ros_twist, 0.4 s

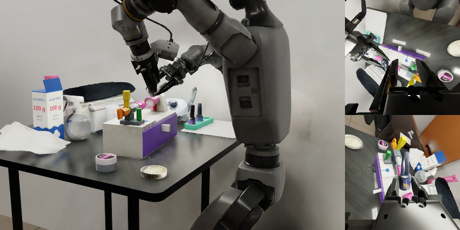R 288 17 169, 46 69 -55, 84 -13 53, 25. L 228 99 201, -7 -51 -86, -34 82 -46, 36. Camera -322 1008 340, 47 -86 -21, -88 -48 1

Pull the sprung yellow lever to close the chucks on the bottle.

right_twist: {linear: {x: 0.010, y: -0.010, z: 0.003}, angular: {x: -1.14, y: 0.19, z: 0.01}}
right_gripper: {position: 0.000}
left_twist: {linear: {x: 0.033, y: 0.079, z: -0.005}, angular: {x: -0.48, y: 0.53, z: 1.18}}
left_gripper: {position: 0.036}
